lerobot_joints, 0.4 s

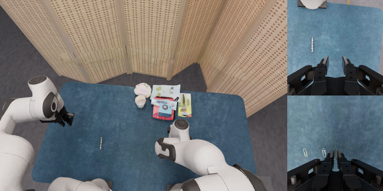R joints 3 -6 9 -170 8 151 -39, 253 -196 49, -24 0 -97, -2 -100 0, 7. L joints -12 -23 32 -139 16 103 142, 329 413 273, -26 -3 -96, -8 100 -1, 29. Camera 71 -30 1185, 44 3 -90, 6 -100 0
{"right_j1.pos": 2.7, "right_j2.pos": -5.9, "right_j3.pos": 8.7, "right_j4.pos": -170.2, "right_j5.pos": 7.7, "right_j6.pos": 150.5, "right_j7.pos": -39.5, "right_grip.pos": 8, "left_j1.pos": -11.6, "left_j2.pos": -23.5, "left_j3.pos": 32.1, "left_j4.pos": -139.1, "left_j5.pos": 15.7, "left_j6.pos": 103.1, "left_j7.pos": 141.6, "left_grip.pos": 34}

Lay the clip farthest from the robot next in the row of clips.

{"right_j1.pos": 1.2, "right_j2.pos": -5.6, "right_j3.pos": 7.5, "right_j4.pos": -173.4, "right_j5.pos": 6.2, "right_j6.pos": 153.8, "right_j7.pos": -42.1, "right_grip.pos": 0, "left_j1.pos": -11.6, "left_j2.pos": -23.5, "left_j3.pos": 32.1, "left_j4.pos": -139.1, "left_j5.pos": 15.7, "left_j6.pos": 103.1, "left_j7.pos": 141.6, "left_grip.pos": 34}
